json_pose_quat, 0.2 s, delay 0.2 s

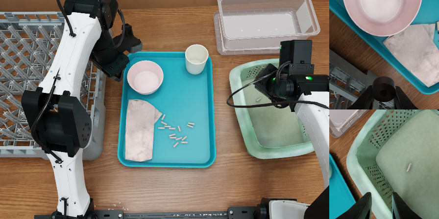R 354 -260 155, 48 -1 -88, -55 -78 -29, 20. L 393 157 158, -12 -10 -99, -70 -70 16, 21. Camera 9 19 868, 36 1 -93, -2 -100 -1
{"right": {"position": [0.354, -0.260, 0.155], "rotation": [0.076, -0.914, 0.322, -0.234], "gripper": 0.020}, "left": {"position": [0.393, 0.157, 0.158], "rotation": [0.071, 0.921, -0.382, -0.034], "gripper": 0.021}}

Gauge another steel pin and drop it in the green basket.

{"right": {"position": [0.348, -0.262, 0.135], "rotation": [0.065, -0.918, 0.332, -0.206], "gripper": 0.021}, "left": {"rotation": [0.071, 0.921, -0.382, -0.033], "gripper": 0.000}}
